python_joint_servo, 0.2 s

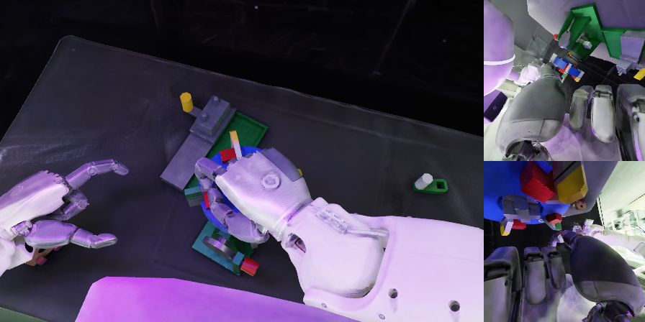R joints 125 -25 -47 121 -76 -37 -26, 360 98 247, 11 62 -78, -85 -35 -40, 0, tips -35 -93 188, -35 -95 192, -21 -75 99, -2 -79 92, 15 -87 82. L joints -40 -58 108 115 -92 -4 28, 319 240 187, 19 -84 -50, 98 12 18, 90, tips -62 48 199, -63 154 198, -20 75 102, 0 77 96, 19 83 84. Camera 187 3 796, 38 9 -92, 24 -97 0
right.servo_j([2.178, -0.440, -0.818, 2.115, -1.332, -0.649, -0.447])
right.gripper.move(0.000)
right.move_thumb(-0.035, -0.093, 0.188)
right.move_index(-0.035, -0.095, 0.192)
right.move_middle(-0.021, -0.075, 0.099)
right.move_ring(-0.002, -0.079, 0.092)
right.move_little(0.015, -0.087, 0.082)
left.servo_j([-0.698, -1.005, 1.878, 2.008, -1.607, -0.063, 0.482])
left.gripper.move(0.090)
left.move_thumb(-0.062, 0.048, 0.199)
left.move_index(-0.063, 0.154, 0.198)
left.move_middle(-0.020, 0.075, 0.102)
left.move_ring(0.000, 0.077, 0.096)
left.move_little(0.019, 0.083, 0.084)

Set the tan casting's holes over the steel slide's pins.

right.move_thumb(-0.036, -0.093, 0.188)
left.servo_j([-0.745, -1.028, 1.948, 1.999, -1.641, -0.031, 0.506])
left.gripper.move(0.092)
left.move_thumb(-0.061, 0.049, 0.199)
left.move_index(-0.063, 0.153, 0.198)
left.move_ring(0.000, 0.077, 0.095)
